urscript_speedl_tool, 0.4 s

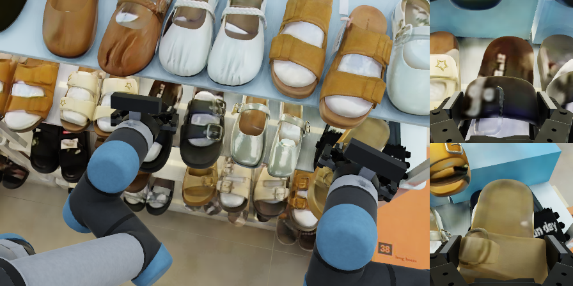R 276 753 260, 36 68 64, 87 0 -49, 73. L -138 842 405, 10 70 71, 99 0 -14, 65. Camera 1300, 0 93 36, 100 0 0

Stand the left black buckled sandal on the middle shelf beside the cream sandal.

speedl(in_tool([0.000, 0.000, 0.000, 0.00, 0.00, 0.00]), a=5) # right
rq_move(153) # right
speedl(in_tool([0.013, 0.001, 0.089, 0.00, 0.00, 0.00]), a=5) # left
rq_move(176) # left
